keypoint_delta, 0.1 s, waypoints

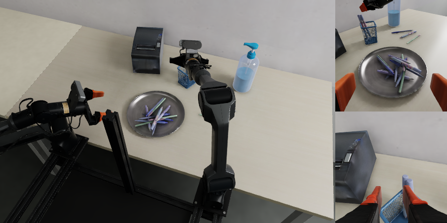R 83 838 934, -11 44 89, 99 12 6, 29. L -239 826 654, 86 31 41, 42 3 -91, 98. Camera 1019, 0 80 60, 100 0 0

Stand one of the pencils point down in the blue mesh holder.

R466480482486565449491583434 L500500500502500496498500504
